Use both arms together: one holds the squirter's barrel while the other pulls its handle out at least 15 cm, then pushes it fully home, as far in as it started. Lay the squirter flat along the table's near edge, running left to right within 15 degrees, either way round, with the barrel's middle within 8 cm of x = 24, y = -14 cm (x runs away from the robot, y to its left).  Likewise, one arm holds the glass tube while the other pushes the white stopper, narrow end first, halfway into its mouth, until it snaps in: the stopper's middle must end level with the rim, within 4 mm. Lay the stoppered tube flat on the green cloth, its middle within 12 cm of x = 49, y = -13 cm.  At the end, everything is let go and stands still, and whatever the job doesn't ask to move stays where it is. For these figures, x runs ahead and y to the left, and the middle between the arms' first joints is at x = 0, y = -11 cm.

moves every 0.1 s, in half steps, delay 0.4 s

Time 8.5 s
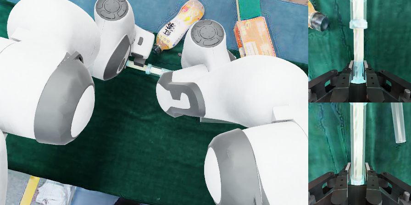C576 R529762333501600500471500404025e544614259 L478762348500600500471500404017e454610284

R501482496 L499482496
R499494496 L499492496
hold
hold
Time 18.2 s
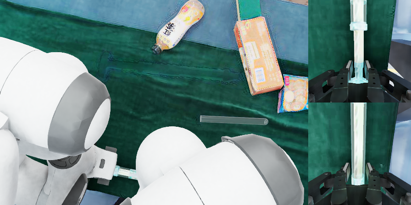C576 R506771263500600500479500402042e514607247 L456772273500600500479500402033e460612283

R504500499
hold
R504500499
R504500499
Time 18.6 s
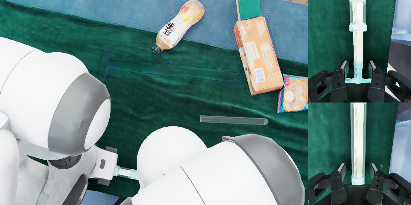C576 R506771263500600500479500402048e514607248 L456772273500600500479500402040e460612283

R504500499
R504500499
hold
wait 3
R500474500 L500480500
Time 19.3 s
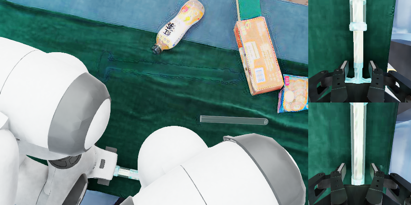C576 R507771263500600500479500402048e515606247 L456772273500600500479500402040e459612283

R500446500 L500462500
R515418513500498498500 L497432505
R529414526498496499500 L496420507
R545452543 L485442524498500500505
R553488549498496500500 L478470536498500500505
R551510550500494500500 L472490548
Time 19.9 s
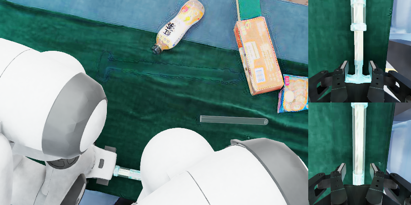C576 R507762264500600501480501402048e518599245 L456765274500600500479500402040e457605280

R524504531 L486494530
R524498531498496500508 L486496530500500500506
R533500537498494500508 L482502537500500500506
R554502557500496500505 L472504554
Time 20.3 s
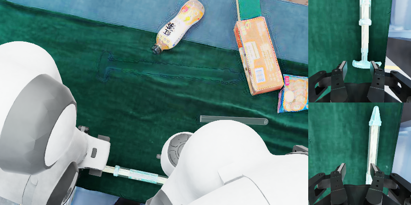C576 R518756274500600501483500402048e528591243 L451756281500600500479500402045e451593276

R537504535 L481502533
R521506528498496500500 L486500528498500500505
R527504537498494500500 L485500534498500500505
R553502560500494498500 L476502555
